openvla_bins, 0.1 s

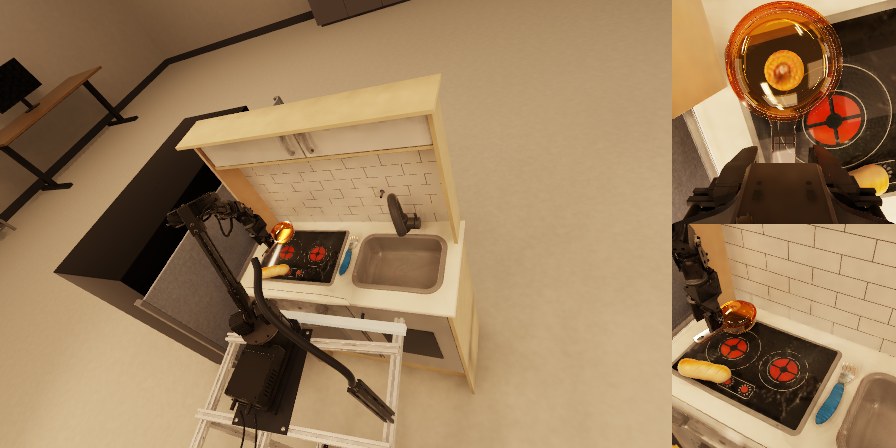R -222 56 1089, 36 61 71, 80 19 -57, 39. Camera 837, -36 -62 -70

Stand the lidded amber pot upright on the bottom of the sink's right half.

128 128 129 128 128 128 183
